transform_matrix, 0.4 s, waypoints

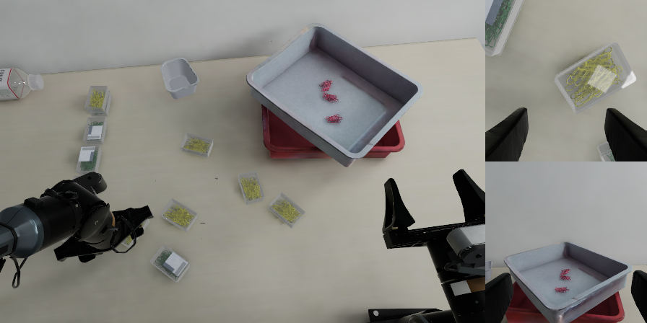R 189 -295 259, 100 3 3, 3 -100 0, 100. L 226 205 60, 14 6 -99, 37 -93 0, 62. Camera -3 -4 721, 49 -6 -87, -11 -99 1
right matrix: -0.032 0.027 0.999 0.189 -0.005 -1.000 0.027 -0.295 0.999 -0.004 0.032 0.259; gripper: 0.100
left matrix: 0.916 0.375 0.144 0.226 0.370 -0.927 0.056 0.205 0.155 0.002 -0.988 0.060; gripper: 0.062

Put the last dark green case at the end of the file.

right matrix: -0.033 0.027 0.999 0.189 -0.004 -1.000 0.027 -0.295 0.999 -0.003 0.033 0.259
left matrix: 0.648 0.753 0.110 0.181 0.740 -0.658 0.141 0.110 0.179 -0.010 -0.984 0.063
